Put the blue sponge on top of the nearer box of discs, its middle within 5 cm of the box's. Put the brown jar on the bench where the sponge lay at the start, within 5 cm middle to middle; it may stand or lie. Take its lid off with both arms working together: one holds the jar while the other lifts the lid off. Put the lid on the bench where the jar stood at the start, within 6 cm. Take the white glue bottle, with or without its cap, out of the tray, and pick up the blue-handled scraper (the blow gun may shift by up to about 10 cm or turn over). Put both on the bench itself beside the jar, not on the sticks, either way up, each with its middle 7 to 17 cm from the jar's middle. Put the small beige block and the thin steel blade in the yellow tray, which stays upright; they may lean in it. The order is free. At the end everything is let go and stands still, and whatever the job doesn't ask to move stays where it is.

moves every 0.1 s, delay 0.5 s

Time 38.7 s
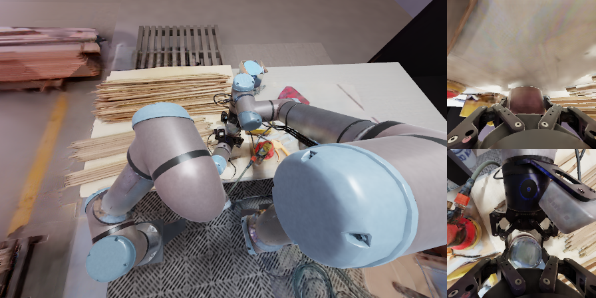C567 R526673353500600499406500534076 L528681354530550581406500534087

R500499500 L499501499500500501460
R500498500
R500495500
R500492500
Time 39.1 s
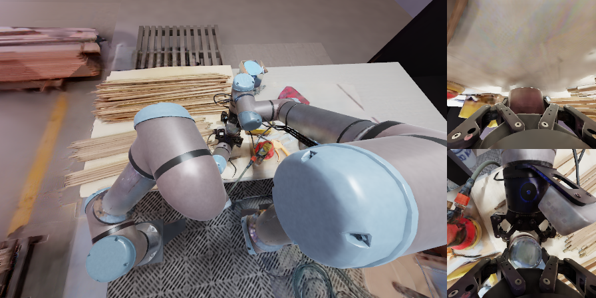C567 R526673353500600499406501534076 L528682355530550581406500534079

R500488500
R500485500
R500480500
R500475500
R500476500
R500478500
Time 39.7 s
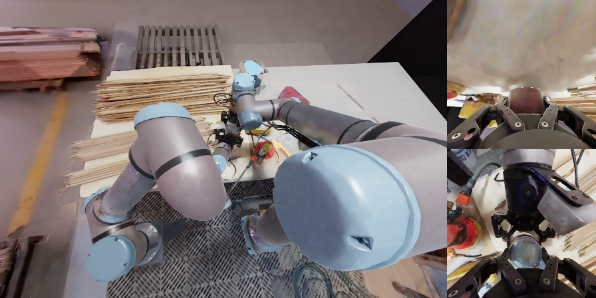C567 R526672353500600500406500534076 L528682355530550581406500534079

R500485500
R500491500
R500495500
R500498500
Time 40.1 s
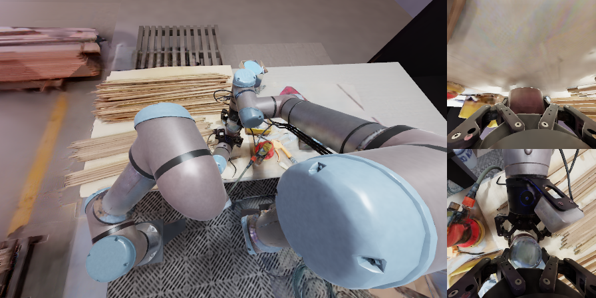C567 R526668353500600500406500534076 L528682355530550581406500534079

hold
hold
hold
hold
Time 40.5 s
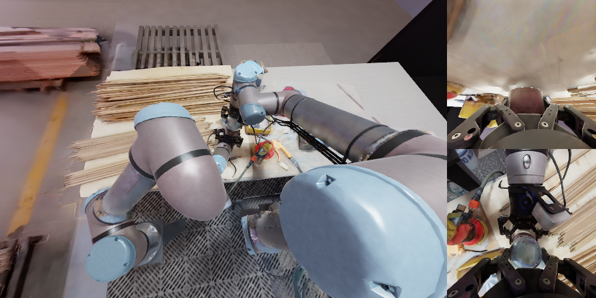C567 R526663353500600500406500534076 L528682355530550581406500534079

R504491504 L499501499499500500514
R507481507 L499500499499500500508
R524477524500509500490 L499500499499500500508
R540477540500518500490 L499500499499500500508
R557483556500528500490 L498497496500500500506
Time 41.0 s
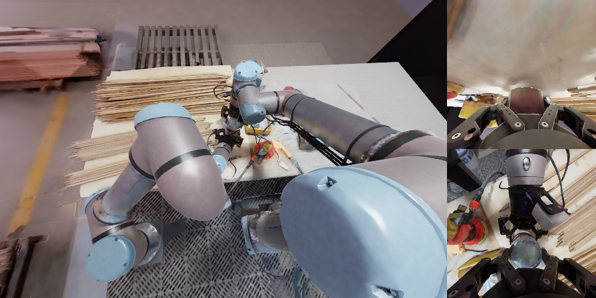C567 R526663353500600499406500534076 L528682355530550581406500534079

R568490566500535500490 L497494492
R575496573500540500490 L494487482
R579499576500542500490 L491482473
R580500577500543500490 L484475467499500500500
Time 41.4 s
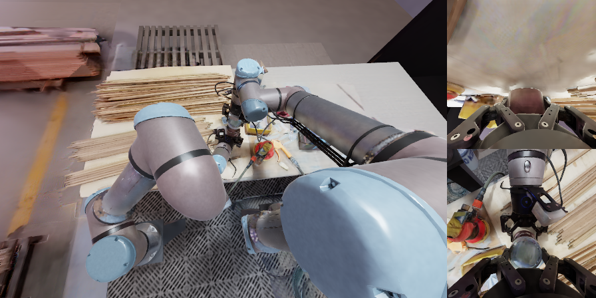C567 R529659356500600500407500537076 L527682355530550581406500535087

R581501578500544500490 L477470464498500501500
R580503577500543500490 L465465465495500502500
R579504576500542500490 L455461468492500503500
R572512569500538500490 L444458471489500504500
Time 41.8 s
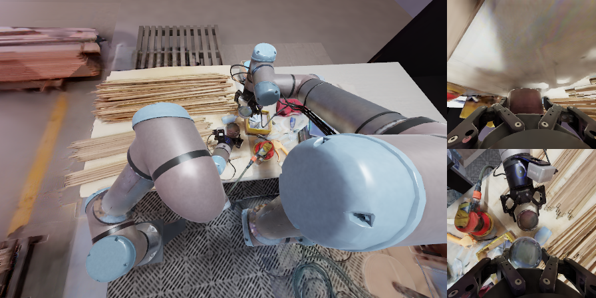C567 R545656373500600500422500563076 L526681352530551581406500535087

R566519562500535500490 L436455474487500505500
R553531550500528500490 L430454476486500505500
R543542540500522500490 L427453477485500506500
R530555528500515500490 L425453477484500506500
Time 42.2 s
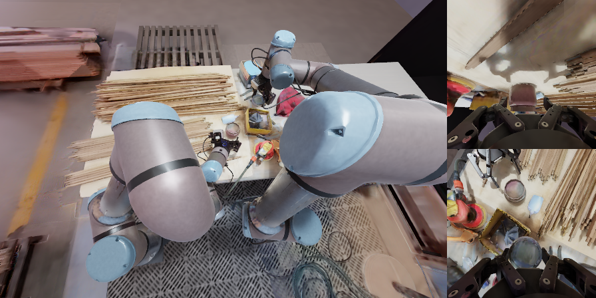C567 R564656392500600500449500586076 L520673344529553580406500534087

R520565519500509500490 L424453477484500506500
R513568511500505500490 L424453477484500506500
R508568506 L424453477484500506500
R505559502 L430457479485500505500
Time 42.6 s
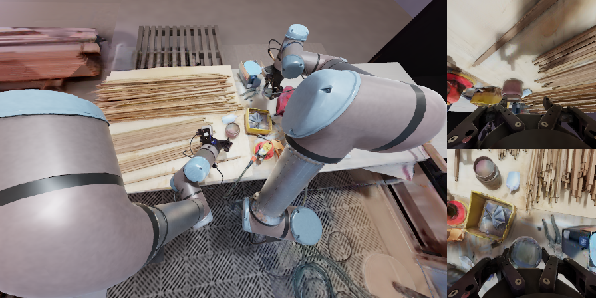C567 R579661406500600500475500597076 L505662338527562573406500535087

R503548501 L437460481486500505500
R502535500 L451467485489500503500
R501525499 L463474488492500503500
R500516499 L476483492495500502500
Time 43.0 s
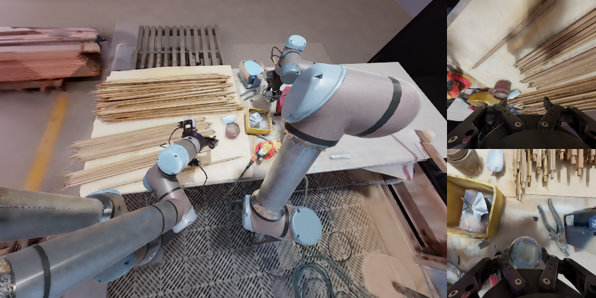C567 R584676411500600500482500598076 L487651333523573564406500534087

R500510499 L486489495
R500506499499501500514 L493494498
R500504499499501500510 L497496499
R500503499499500500510 L499497500
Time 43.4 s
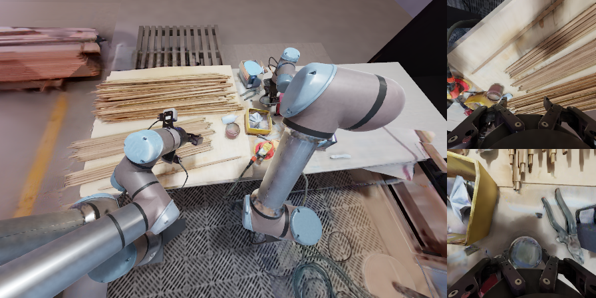C567 R584686411500600500482500598076 L473642329520581555406500534087

R500502499499500500510 L500498500
R500501500500500500510
hold
hold
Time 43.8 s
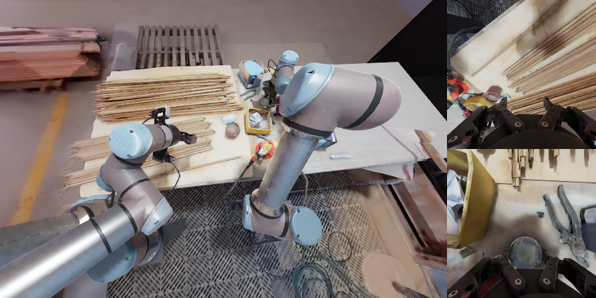C567 R584688411500600500483500598076 L470640327519582553406500534087

hold
hold
hold
hold
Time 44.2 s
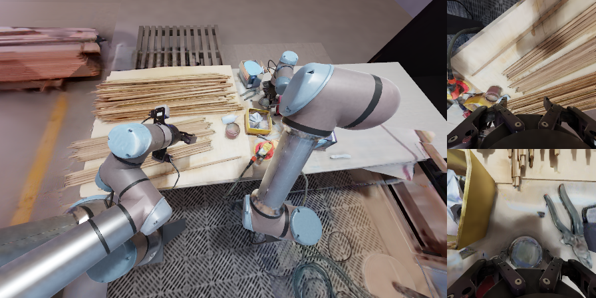C567 R584689411500600500483500599085 L470640327519582553406500534087

R501492499
R502484498
R503464497
R505446496
R511436491500496500466
R516431487500491500466
R527440478500481500466
R535451470500471500490
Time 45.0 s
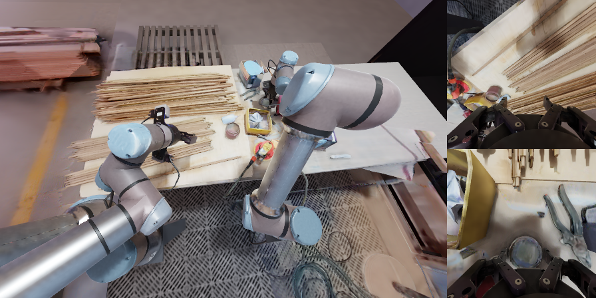C567 R584687411500600500483500599085 L470639327519582554406500535087

R546467460500460500473
R553480452500452500488
R559489447500446500500
R562494444500443500500
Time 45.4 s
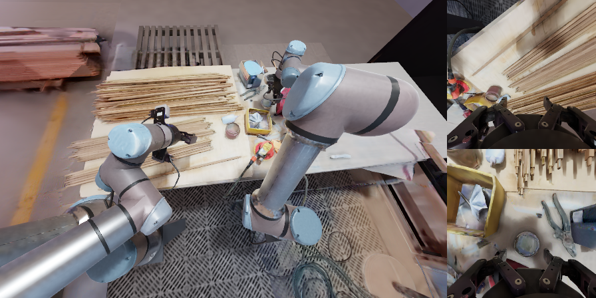C567 R587672408500600500478500598079 L470640327519582554406500534087

R563497443500441500500
R563498442500441500500
R555504450500450500500
R546510457500459500500
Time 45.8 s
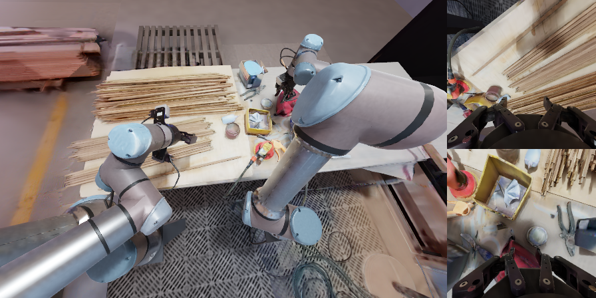C567 R598665399500600500447500585051 L470640327519582554406500534087

R533514470500472500500
R522516480500483500500
R513513488500491500500
R507508494500496500500
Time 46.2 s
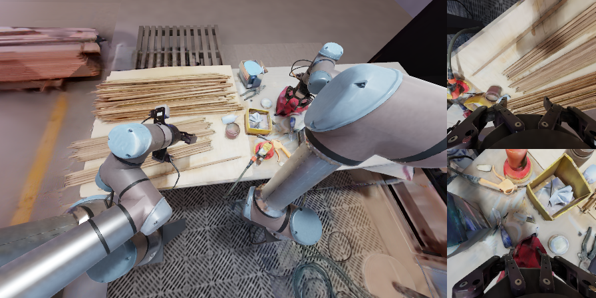C567 R613664385500600500413500550051 L470640327519582554406500534087

R504505497
R502503499
R501502499
hold
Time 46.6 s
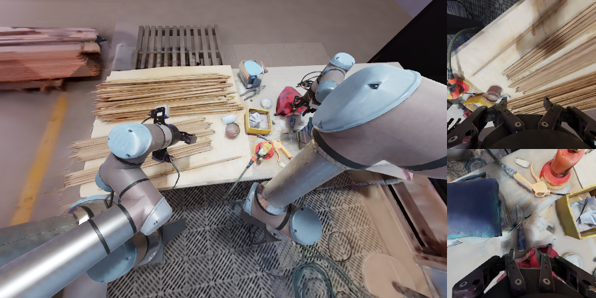C567 R621667378500600500404500530051 L470640327519582554406500534087

hold
hold
hold
hold
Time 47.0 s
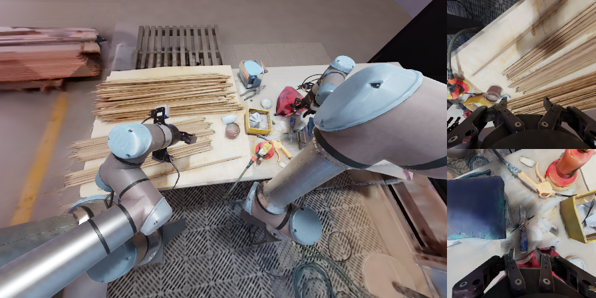C567 R621668378500600500404500528051 L470640327519582554406500534087

R500507500
R501514501
R501527501
R502538501
R502542501
R502543501
R501536501
R501530500
R501521500
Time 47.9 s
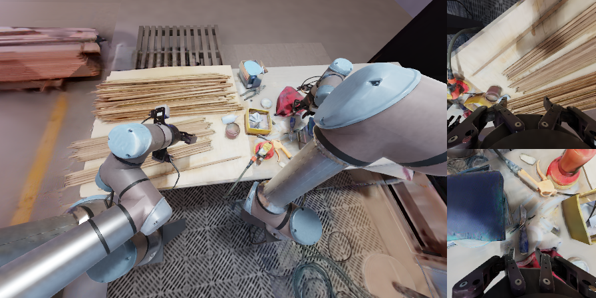C567 R622673378500600500404500528051 L470640327519582554406500534087

R500515500
R500509500
R500505500
R500503500500500500460
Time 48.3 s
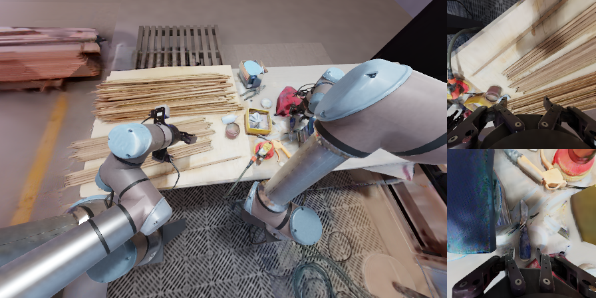C567 R622682378500600500404500528051 L470640327519582554406500534087

R500501500500500500460
R500501500500500500460
hold
R500500500500500500460
